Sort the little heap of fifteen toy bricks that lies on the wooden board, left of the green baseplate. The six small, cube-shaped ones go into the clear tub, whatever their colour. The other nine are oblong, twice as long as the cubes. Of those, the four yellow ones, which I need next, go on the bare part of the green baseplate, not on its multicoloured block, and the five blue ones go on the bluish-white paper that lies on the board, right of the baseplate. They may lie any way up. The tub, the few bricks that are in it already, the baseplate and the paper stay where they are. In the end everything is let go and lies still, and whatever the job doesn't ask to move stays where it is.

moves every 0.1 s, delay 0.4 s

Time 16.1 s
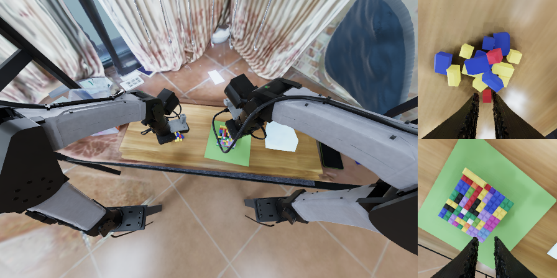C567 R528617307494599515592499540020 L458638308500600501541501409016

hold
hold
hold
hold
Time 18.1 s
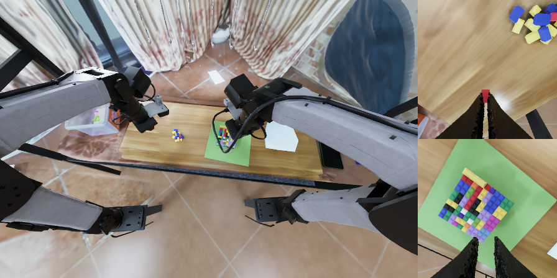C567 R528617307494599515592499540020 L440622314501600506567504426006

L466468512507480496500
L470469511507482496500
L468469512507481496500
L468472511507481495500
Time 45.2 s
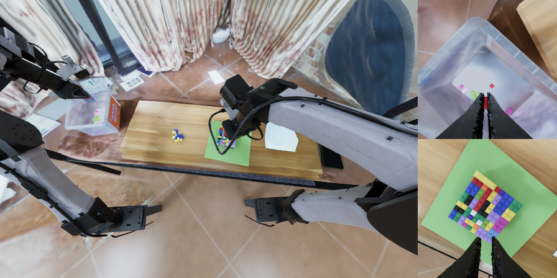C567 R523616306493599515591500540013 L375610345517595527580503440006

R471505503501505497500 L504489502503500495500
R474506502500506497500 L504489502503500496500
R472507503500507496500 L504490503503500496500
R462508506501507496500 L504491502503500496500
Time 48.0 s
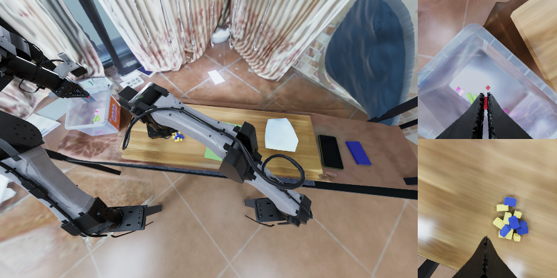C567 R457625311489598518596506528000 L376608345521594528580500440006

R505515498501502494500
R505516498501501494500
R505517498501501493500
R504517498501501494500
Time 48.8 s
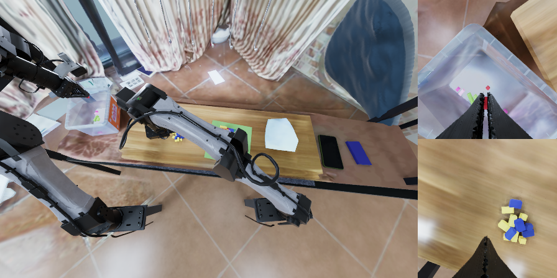C567 R456626310489598518596505528000 L376608345521594528580500440006

R504517499501501494500
R504517499501501494500
R504517499501501494500
R504516499501501494500
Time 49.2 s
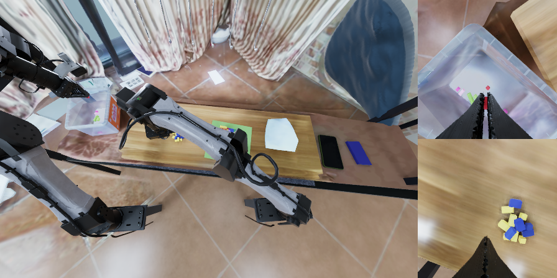C567 R456626310490598518596505528000 L376608345521594528580500440006

R504516499501501494500
R503514499500501495500
R503510499501501496500
R502508500501502497500
R502508500501502497500
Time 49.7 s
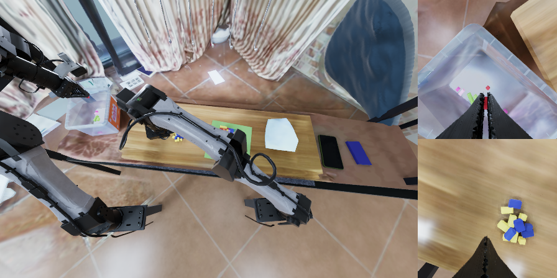C567 R456627310491598518596504528000 L376608345521594528580500440006

R502509499501501497500
R502509499501501497500
R502509499500501497500
R502509499500501497500
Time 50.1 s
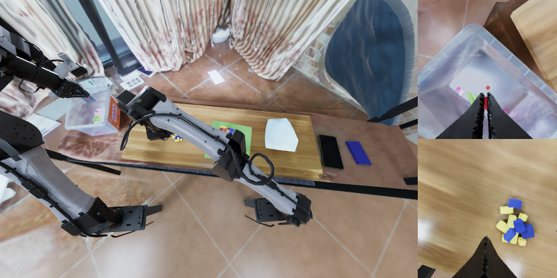C567 R457628310492598518596503528000 L376608345521594528580500440006

R502509499501501497500
R502509499501501497500
R503514499500501497500 L500508501
R504519499500501497500 L500516502
R504526499501501497500 L500531503
R503534499501501497500 L500541505
R497517503503501502500 L499530508504500502500
R483496510507501509500 L497525511506500503500
R486498508506501507500 L496522513507500504500
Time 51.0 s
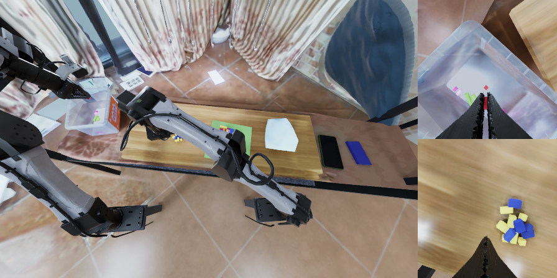C567 R457628310492598518596503527000 L377609344522594527580498440006

R490500506505501505500 L496523511507500504500
R491500506504501504500 L497515510506500503500
R491500505504501504500 L497512510506500503500
R493500504503501503500 L497510510506500503500
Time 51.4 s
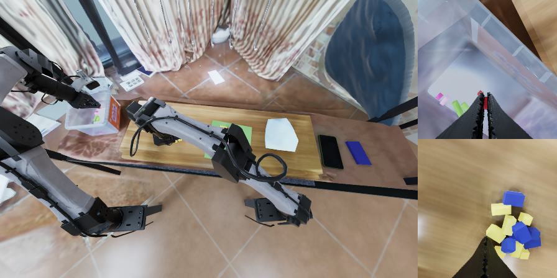C567 R461639308499599515596497527000 L378624342525594522580493440006

R495500503503501502500 L498514506504500502500
R496500503503501502500 L499514505503500502500
R495500503503501502500 L499512505503500502500
R495500503503501502500 L499513504503500502500
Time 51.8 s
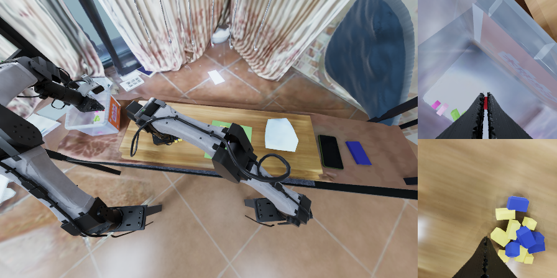C567 R459638309497599516596499527000 L377630344524594525580496440006

R496500503503501502500 L500514503
R495500503503501502500 L500514503
R496500503503501502500 L499513504
R495500503503501502500 L499511503
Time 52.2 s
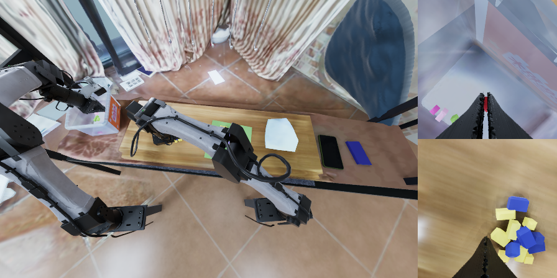C567 R459638309497599516596499527000 L377632344523594526580497440006

R495500503503501502500 L500509502
R496500503503501502500 L500508502
R495500503503501502500 L500508501
R495500503503501502500 L500508501
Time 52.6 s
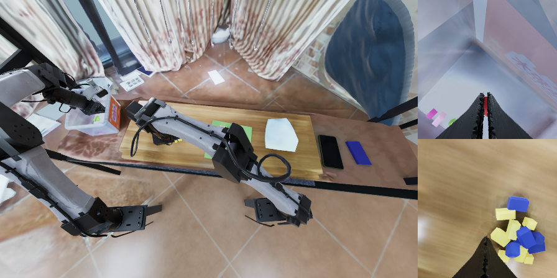C567 R459638309497599516596499527000 L377635345523594527580498440006

R495500503502501502500 L500508501
R495500503502501502500 L500508501
R495500503503501502500 L500508501
R496500503503501502500 L501507501
R495500503503501502500 L500504501
R496500503502501502500
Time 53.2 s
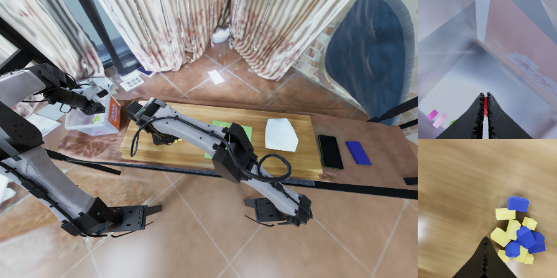C567 R459638309497599516596499527000 L377635345522594527580499440006

R496500503502501502500
R495500503502501502500
R495500503503501502500
R495500503503501502500
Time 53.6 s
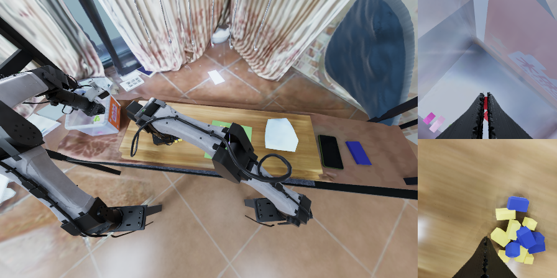C567 R459638309497599516596499527000 L377637345522593528580499440006

R496500503502501502500
R496500503502501502500
R496500503502501502500
R496500502
R497500502
R497500502
R497501502
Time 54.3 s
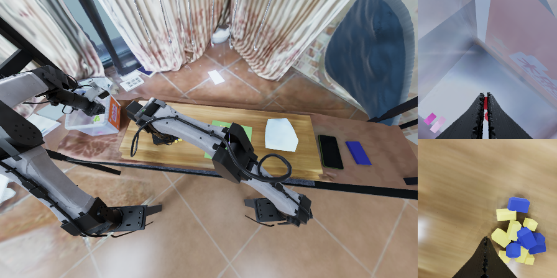C567 R459638309496599516596499527000 L377637345522593528580499440006

R497500502
R497500502
R497500502
R502500503 L500500500500499500515
R506500504 L500500500500499500515
R511500506 L499500500500499500509
R512500506
R516500506
R520500507
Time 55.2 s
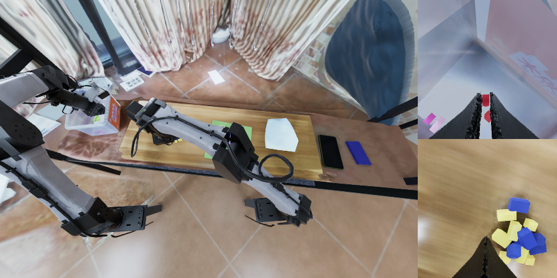C567 R459638309496598517596500527000 L377637345522593528580499440011

R522500508
R522500508
R521500508
R521500507
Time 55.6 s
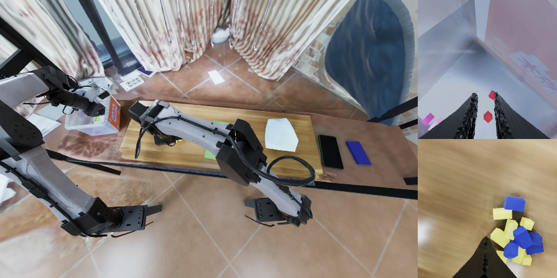C567 R460638309493598519596502526000 L377638345522593528580499440020

R522500507
R522500507500498497500
R518500506500498497500
R513500505
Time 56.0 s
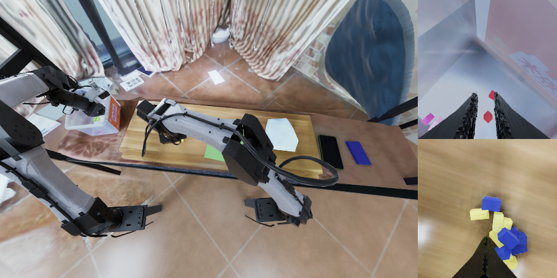C567 R465638311493598519597502525000 L377638345522593528580499440020

R509494503
R507488502
R507479502
R507472502
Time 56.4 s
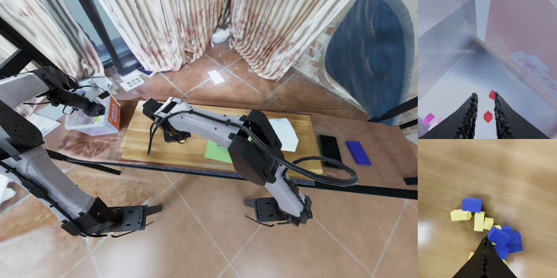C567 R469638312493598519597502525000 L377638345522593528580499440020

R505470503
R509477501497498497533
R513484498494497496533
R516490495491496495520
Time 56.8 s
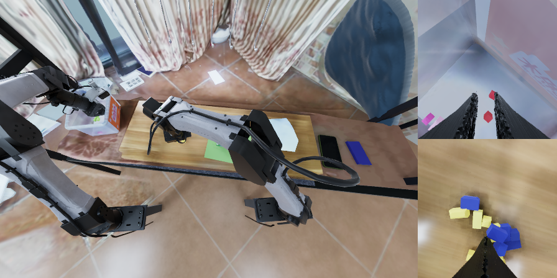C567 R469637312493598518597502525000 L377638345522593528580499440020

R517495492488495494500
R516499490487494494500
R513503489488494494500
R515509487487494493500
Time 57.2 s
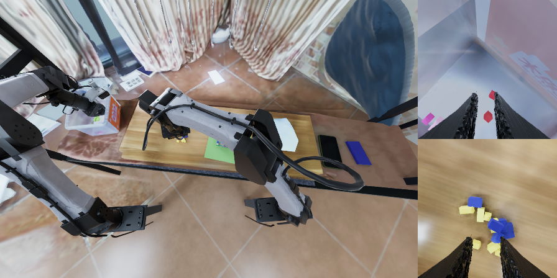C567 R469631313493598517597502526032 L377638345522593528580499440020

R515510486487494493500
R514509488488495494500
R512507490490496495500
R509506492492497496500
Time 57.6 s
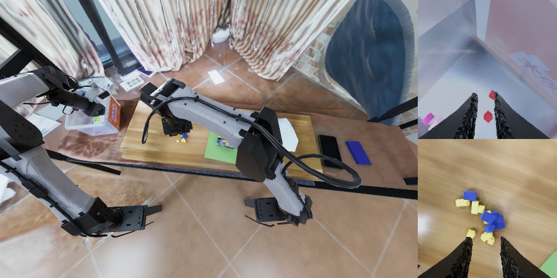C567 R471627313494599512596502528032 L377638345522593528580499440020

R507507494494497497500
R506507495494497497500
R506507495495498497500
R506507495495498497500
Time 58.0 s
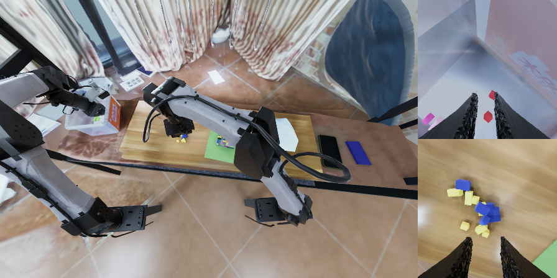C567 R474628310497600504595501530032 L377638345522593528580499440020

R506507496495498497500
R506507496495498497500
R506507495495498497500
R506507496495498497500
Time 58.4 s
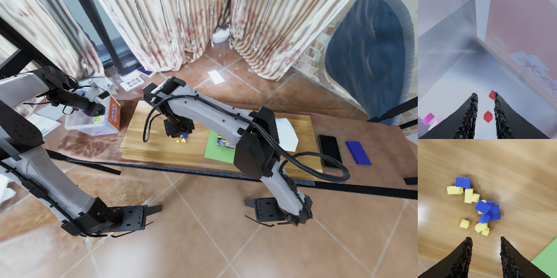C567 R474628310498600504595501531032 L377638345522593528580499440020

R506507496495498497500
R506507496495498497500
R506507496495498497500
R506507496495498497500
R505507496496498497500
R504504497497499498500
R502501497
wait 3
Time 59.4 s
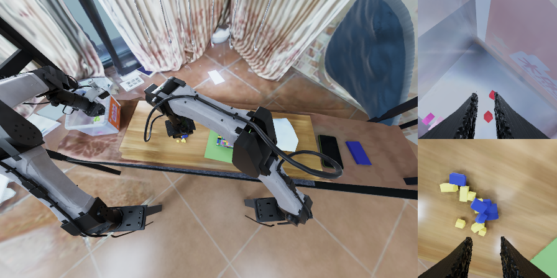C567 R475630310500600500595500532032 L377638345522593528580499440020

R503492499 L500490500
R506484499 L500482500
R518478499501499501500 L501468499
R527472499504498502500 L503459495
R526471499505498503500 L505464490497500499500
R522464504508498507500 L506461487495504500500
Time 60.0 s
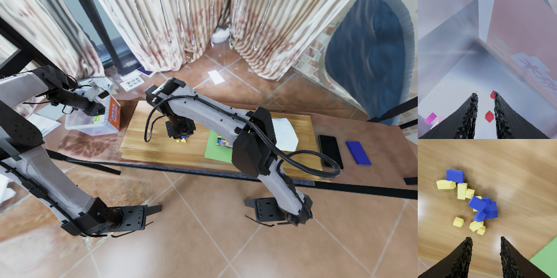C567 R476630309501600499595500532032 L376636346521593529580500440020

R521466508511498509500 L508457485494508501500
R529471506510497507500 L507448486494511502500
R519476509510498507500 L509467484494510501500
R520478511511498507500 L524486475489512500500
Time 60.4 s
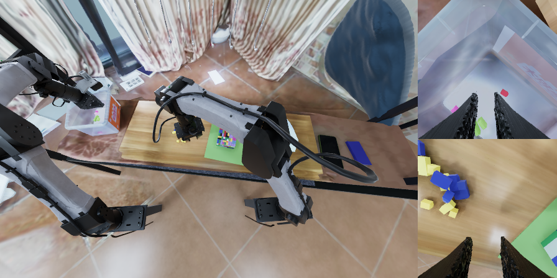C567 R486628306506600495594496533032 L375627349520593532580503441020

R525481509511497507500 L537502467485514499500
R533482507511497506500 L542496469487515500500
R534480509512497506500 L547494469490516502511
R533481511513497507500 L548491466493515503511
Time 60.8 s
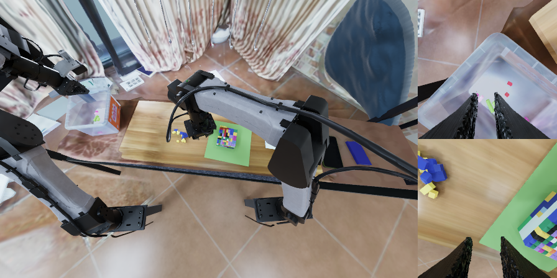C567 R495623305503600497594498534032 L372608351515592537577512438020

R534485510513496506500 L548489465495515504506
R522487510512497505500 L532487477499511504500
R519488511512497505500 L529491482500511505500
R520489510512496505500 L531496482500512505500
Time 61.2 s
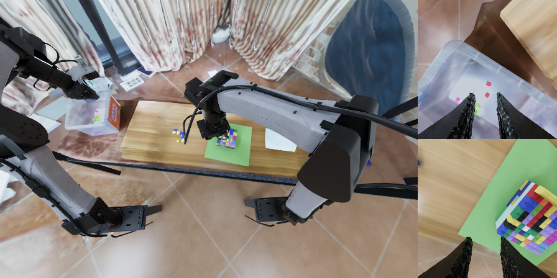C567 R506621305501600499594499535032 L382611346519595524570504429025

R527490508512497504500 L538499477499514505500
R520488509511498504500 L531495483500512504500
R514488510512497504500 L531494484502512505500
R512490510512497504500 L530497483502511505500
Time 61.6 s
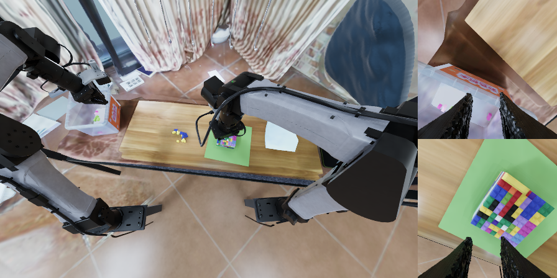C567 R517620305498600503593500537032 L396609338519597517561502421031

R518492508511498503500 L536501477500513506500
R513490509510498503500 L528498482500510504500
R505489510510498503500 L529499483501510504500
R499490510509498503500 L529502481501510504500
